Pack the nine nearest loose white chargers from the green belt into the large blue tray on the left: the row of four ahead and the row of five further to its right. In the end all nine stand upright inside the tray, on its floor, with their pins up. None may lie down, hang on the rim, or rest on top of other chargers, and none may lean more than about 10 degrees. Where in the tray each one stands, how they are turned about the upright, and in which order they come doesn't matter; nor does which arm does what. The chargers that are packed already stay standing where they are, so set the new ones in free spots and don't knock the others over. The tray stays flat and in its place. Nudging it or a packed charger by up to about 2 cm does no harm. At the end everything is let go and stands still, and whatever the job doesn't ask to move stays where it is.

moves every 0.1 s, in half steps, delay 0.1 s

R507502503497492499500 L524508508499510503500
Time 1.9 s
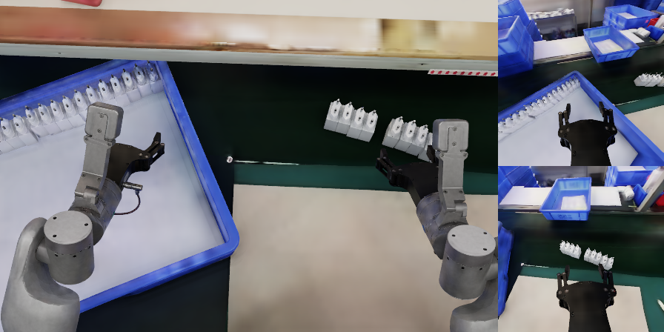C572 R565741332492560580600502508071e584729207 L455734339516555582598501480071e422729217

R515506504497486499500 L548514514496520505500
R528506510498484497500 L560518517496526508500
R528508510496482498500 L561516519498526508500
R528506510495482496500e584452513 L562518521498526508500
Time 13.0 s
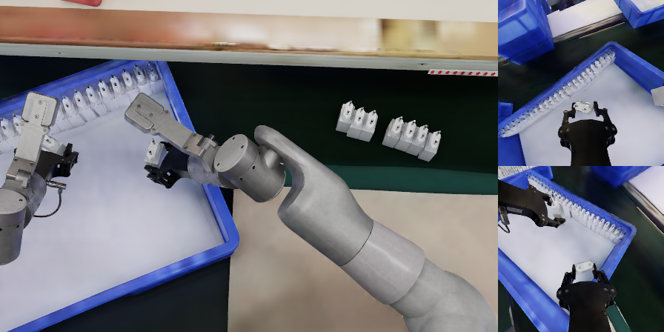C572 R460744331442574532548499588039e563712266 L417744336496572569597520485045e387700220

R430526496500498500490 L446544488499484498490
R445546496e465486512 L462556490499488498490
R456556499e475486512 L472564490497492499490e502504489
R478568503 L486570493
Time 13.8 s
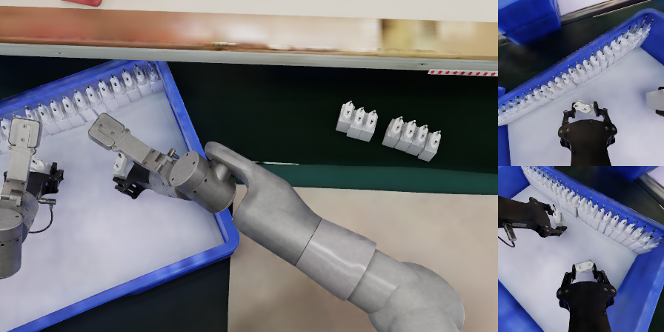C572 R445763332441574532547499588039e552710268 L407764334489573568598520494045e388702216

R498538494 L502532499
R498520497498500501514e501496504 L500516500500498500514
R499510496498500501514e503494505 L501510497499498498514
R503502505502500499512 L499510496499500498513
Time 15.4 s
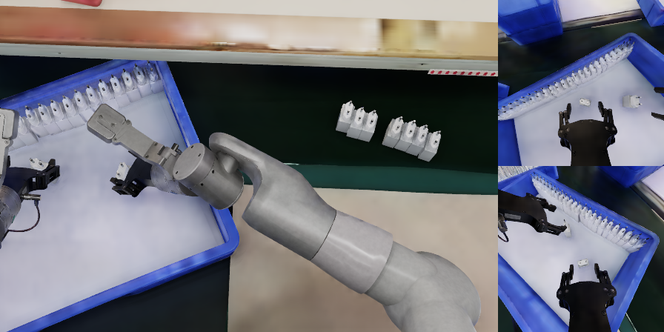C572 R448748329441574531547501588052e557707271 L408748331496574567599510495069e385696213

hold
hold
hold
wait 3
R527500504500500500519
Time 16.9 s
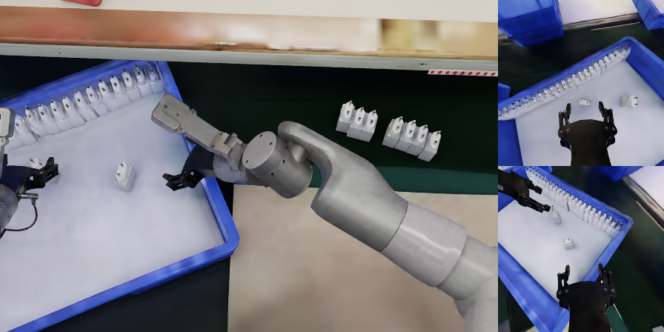C572 R472747332441575530545500589070e580702271 L408747331496574567599510495070e385696212

R575500512
R575500512
R574500513
R574502513
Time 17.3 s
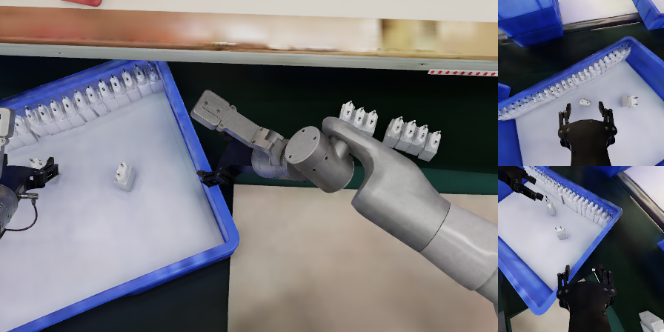C572 R486747334440575530545500589070e591698268 L408747331496574567599510495070e385696212

R574502510500498500500
R574502510
R575502512
R573504511
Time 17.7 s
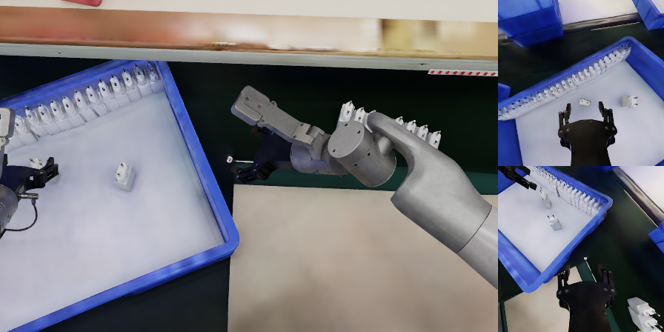C572 R501748335440574529544500590070e601694264 L408747331496574567599510495070e385696212

R573504511
R574504510
R575506512500500500500
R575506512
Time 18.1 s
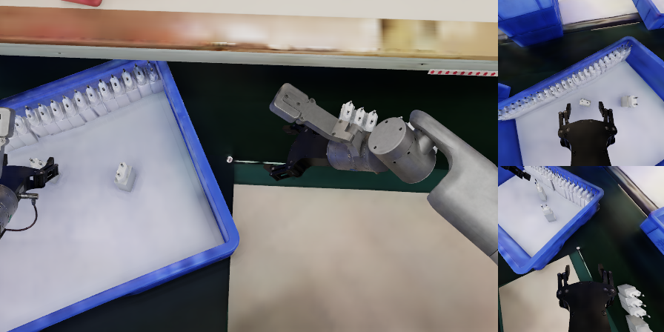C572 R514748337439574529543500590070e608690260 L408747331496574567599510495070e385696212

R575504512
R575504512502500499500
R575506512
R575506512
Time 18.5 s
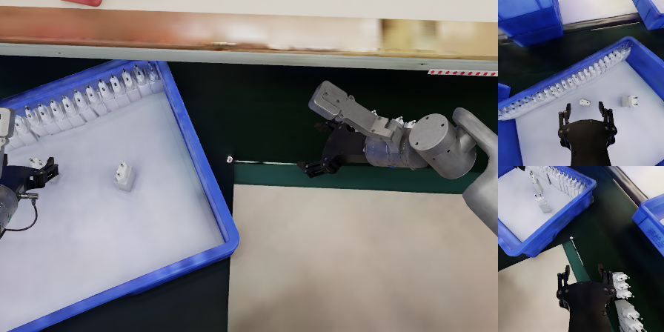C572 R528750338439574528542500591070e614686255 L408747331496574567599510495070e385696212

R574504510
R574504510500500500500
R575504512
R575504512
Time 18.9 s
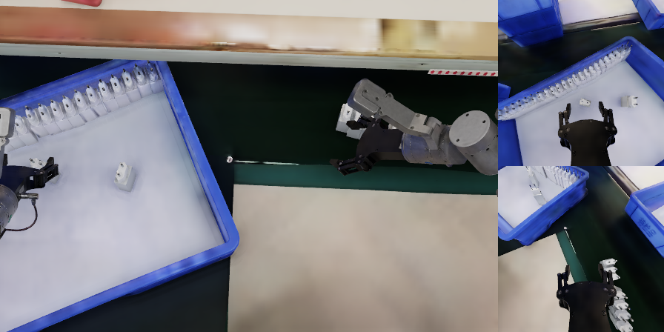C572 R543751340439574528542500591070e618684251 L408747331496574567599510495070e385696212

R573504511500500500500
R573502511
R573502511
R574502510500500500500e503504493
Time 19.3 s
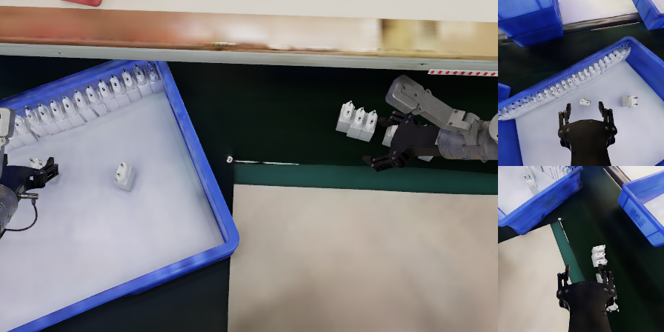C572 R557752342439574527541500591070e619682249 L408747331496574567599510495070e385696212

R574502510e499506496
R572502510
R569502509500500500500
R544500509
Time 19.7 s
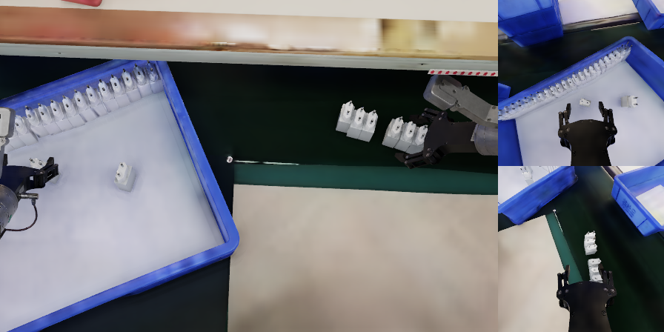C572 R571752343438574527540501592070e620682248 L408747331496574567599510495070e385696212

R537498509
R538498506
R542498508
R526498507
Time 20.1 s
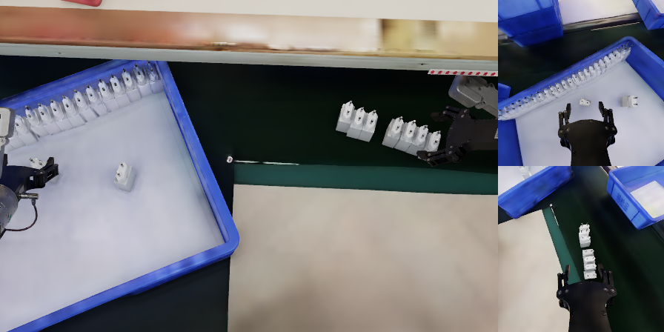C572 R580752344439574527540500591070e620682249 L408747331496574567599510495070e385696212

R519498504
R518498502
R518500505
R515500504500498500500
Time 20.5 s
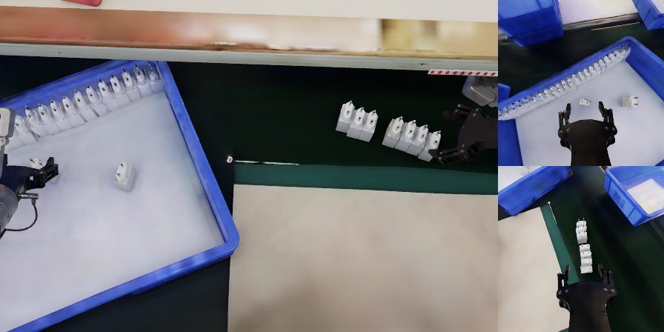C572 R584752345439574527541500591070e619682250 L408747331496574567599510495070e385696212

R514498503
R512498504
R512498504
R508498502
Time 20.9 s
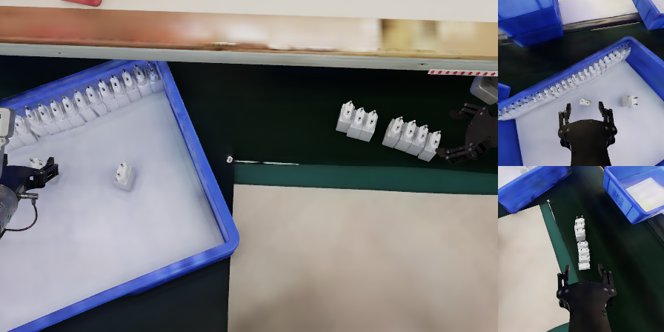C572 R587752345439574526540500592070e619681251 L408747331496574567599510495070e385696212

R504498502e501488504
Re501488504
R505496504
R502496503
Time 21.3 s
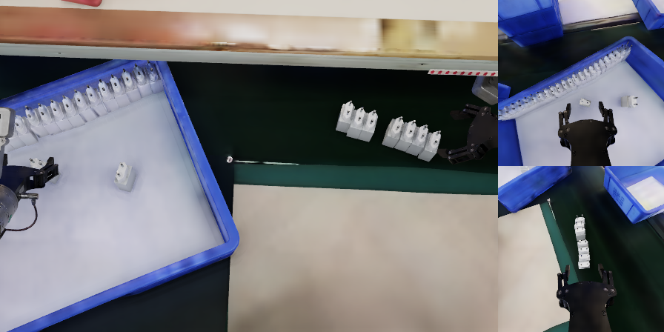C572 R588753345438574526539501592070e619680251 L408747331496574567599510495070e385696212

hold
hold
hold
R496522501
R494544502
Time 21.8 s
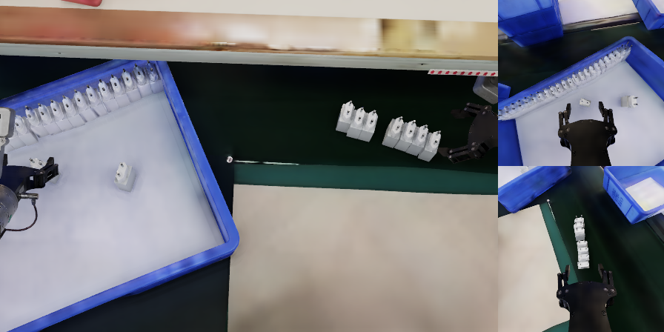C572 R588753346439574527540500592070e618681252 L408747331496574567599510495070e385696212

R490562499
R488564501
R490566499
R490566499
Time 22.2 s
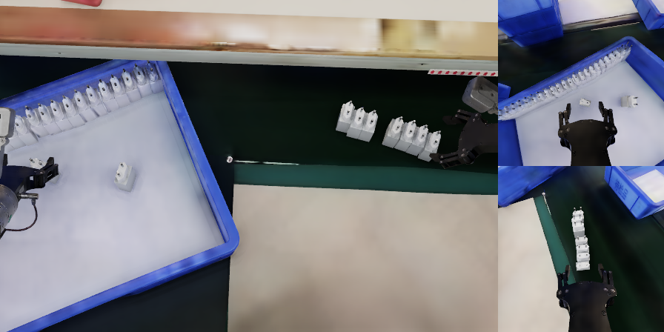C572 R587763346438574527540500592070e615685255 L408747331496574567599510495070e385696212

R492556498
R492546498
R496526498499498498460
R496512498499498498460
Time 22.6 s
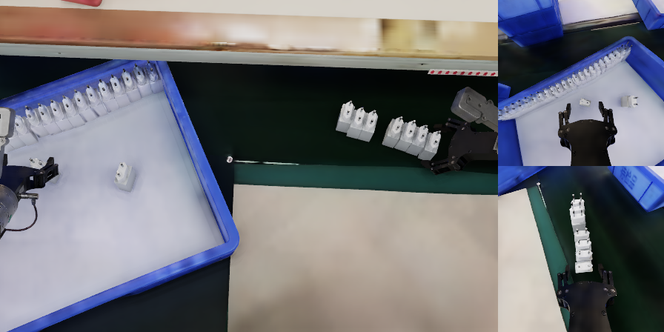C572 R586773346438574527540500592065e610689258 L408747331496574567599510495070e385696212

R499502498500500500460
R499500498500500500470
R500500500500500500475
R498500501500500500475
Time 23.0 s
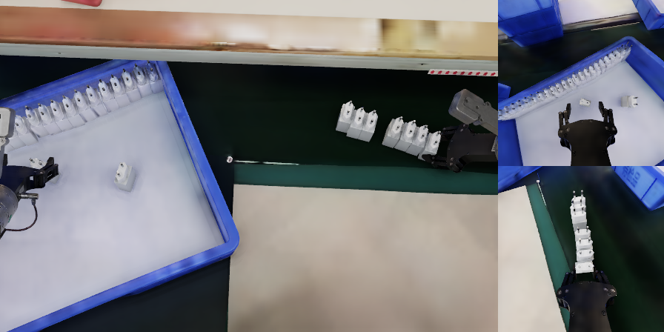C572 R586774346439575526539500592037e610690258 L408747331496574567599510495070e385696212

R498500501500500500475
R503482498
R509464496
R517448496
R517442496
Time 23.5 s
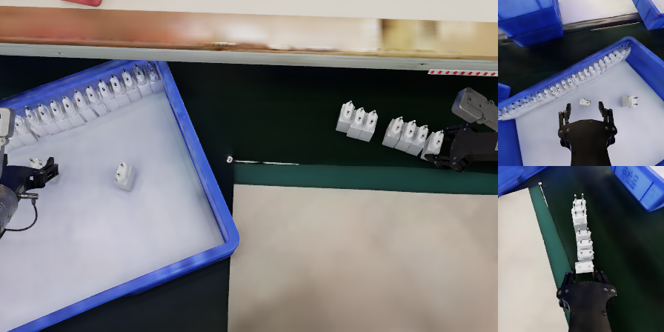C572 R587770345439575526539500592037e612688256 L408747331496574567599510495070e385696212

R512462499
R506484501
R500496500
R500496500
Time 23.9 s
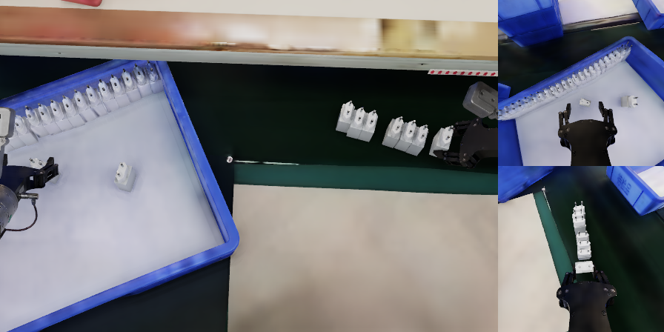C572 R588764345439575526539500592037e616685254 L408747331496574567599510495070e385696212

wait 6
R497480485
R495460467
R483452463
R468454466501502502490
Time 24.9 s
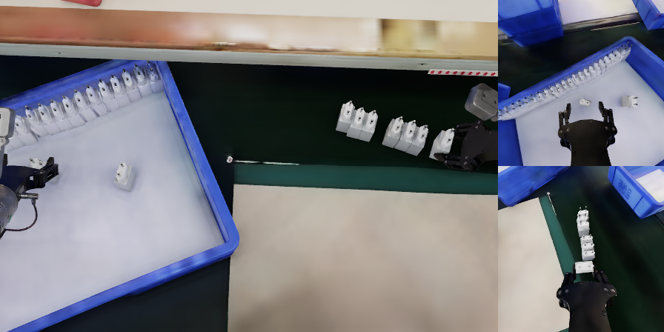C572 R587759341439575526540500592037e619682249 L408746331496574567599510495070e385696212

R447466478
R439480488501504502490
R429486495502504503490
R429488495
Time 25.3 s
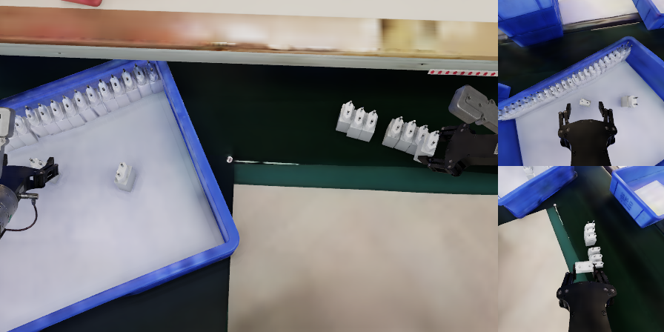C572 R576752338438573529542500591037e623679243 L408746331496574567599510495070e385696212

R429488495501502504490
R427488496501504504490
R426492497
R425492495501502502490
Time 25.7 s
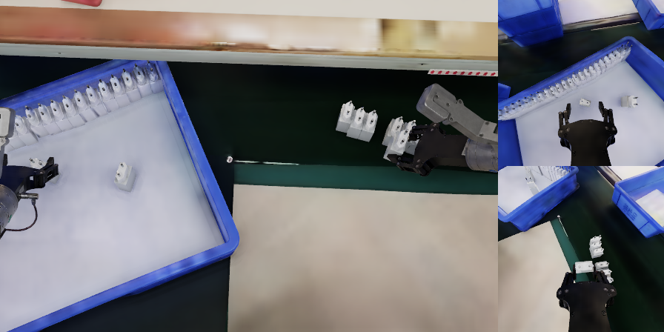C572 R562749338438572531545500590037e623679243 L408746331496574567599510495070e385696212

R423490496
R425492495502502503490
R423494496502504503490
R425496495
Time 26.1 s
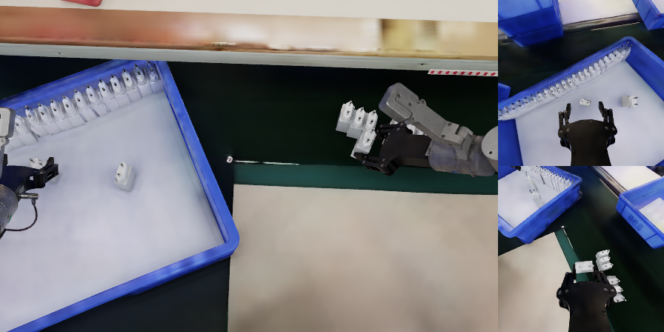C572 R548747338437570533547500588037e622681245 L408746331496574567599510495070e385696212

R422496495499502503490e481532518
R421494498e478534517
R421500493501502502490
R422498495501504502490
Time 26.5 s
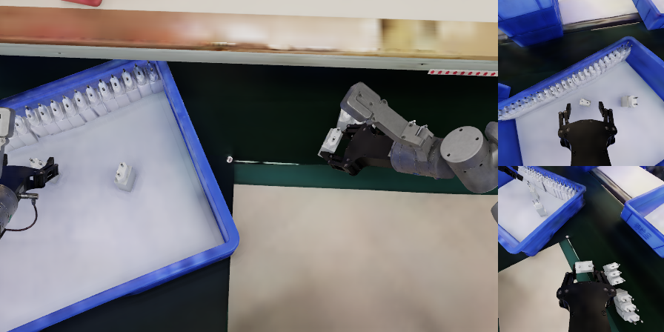C572 R533746338438570535549500587037e618686248 L408746331496574567599510495070e385696212

R422496495
R420496496499502503490
R420494496502502503490
R420494496502502503490
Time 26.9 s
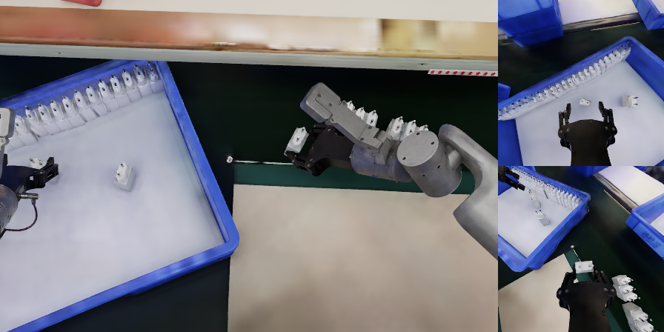C572 R519745337438569538552500585037e613691253 L408746331496574567599510495070e385696212

R422496495499502503490
R420496496499502503490
R420496496501504502490e448540523
R420496496e444540524
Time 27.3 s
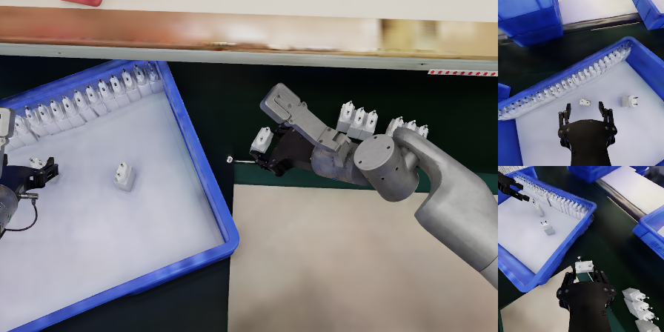C572 R504744337439568540554500584037e605696258 L408746331496574567599510495070e385696212

R418498493498502501490
R422500495497504499490
R420500496497504499490
R420498496499502498490
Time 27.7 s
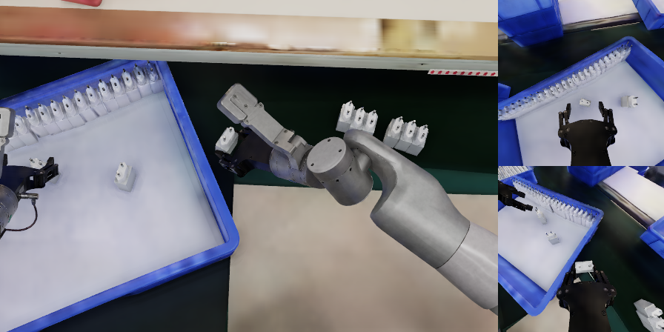C572 R489743337441569541557500582037e594703263 L408746331496574567599510495070e385696212

R420498496498502497490
R420500496496504498490
R421500498496504498490
R422506495495502496490e430496528
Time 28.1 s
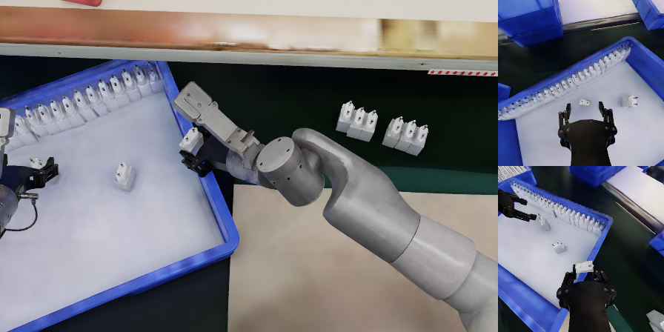C572 R475743337444571542559500581037e580706268 L408746331496574567599510495070e385696212

R425518495497502495490e434490527
R431526501499502496490
R443544497
R454558500498502497490
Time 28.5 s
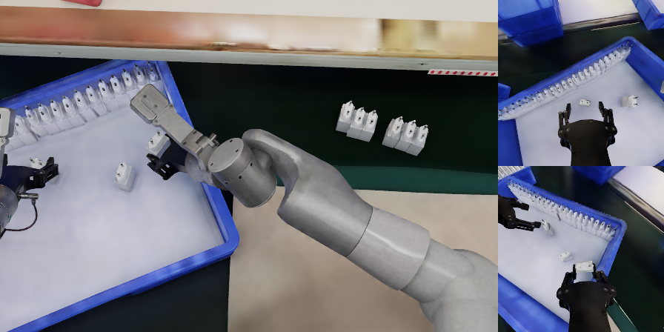C572 R461747336446573541561500580037e567706272 L408746331496574567599510495070e385696212

R472572497
R481574496e481502501
R495574496e492502498
R500566500
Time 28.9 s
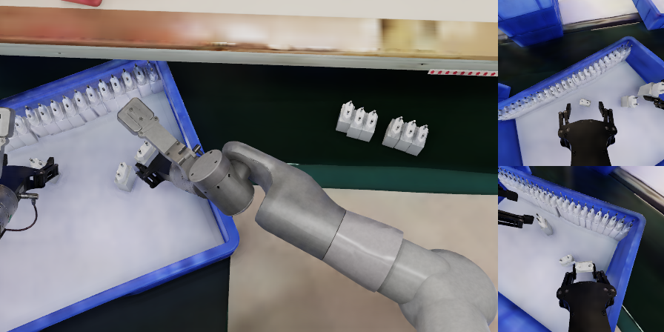C572 R456761336447574541561500579037e561707271 L408746331496574567599510495070e385696212

R500550500
R499540496
R498520497500500500514
R498510497500500500514
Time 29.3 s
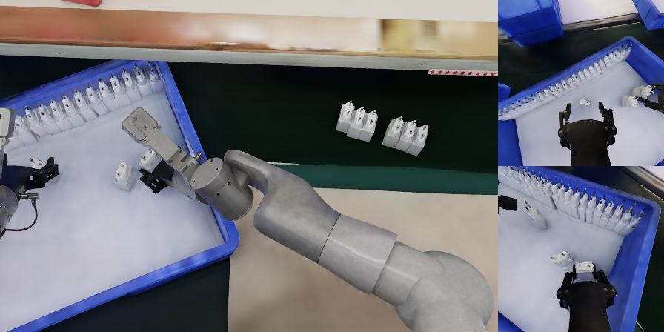C572 R456769337447575541561500579037e560708271 L408746331496574567599510495070e385696212

R499504498500500500512
R499504498
R499504498
R499504498
